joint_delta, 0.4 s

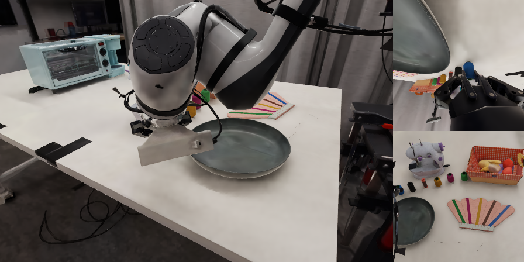R joints 34 50 -17 -101 -61 146 126, 674 107 44, 43 -55 -72, 76 65 -4, 29. Camera 390 518 320, 36 -80 -49, -92 -39 -3

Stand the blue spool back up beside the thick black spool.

R510516486516476522530471
